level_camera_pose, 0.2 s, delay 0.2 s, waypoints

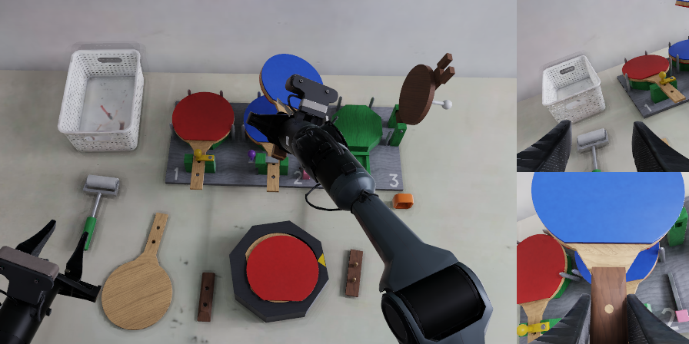R 49 771 490, -17 75 63, 92 36 -17, 24. L -294 733 271, 21 25 95, 92 28 -28, 46. Camera 946, 0 89 46, 100 0 0
R512693372483575563592536483024 L427683318521525595592528472046

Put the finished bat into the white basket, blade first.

R495690370478577560587543476000 L437681328526521594587537468046
